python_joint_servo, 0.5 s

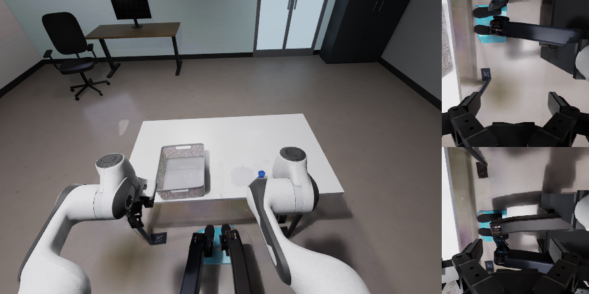R joints -1 -43 1 -145 -1 102 45, 328 -255 327, 1 -2 -100, -100 -1 -1, 85. L joints 1 -43 0 -145 1 103 44, 327 259 321, 1 1 -100, -100 -3 -1, 85. Camera -55 -58 1075, 70 1 -71, -2 -100 -3
right.servo_j([-0.018, -0.753, 0.013, -2.524, -0.013, 1.782, 0.777])
right.gripper.move(0.085)
left.servo_j([0.017, -0.753, -0.005, -2.535, 0.009, 1.790, 0.771])
left.gripper.move(0.085)

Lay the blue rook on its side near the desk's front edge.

right.servo_j([-0.021, -0.607, 0.049, -2.479, -0.042, 1.883, 0.814])
right.gripper.move(0.068)
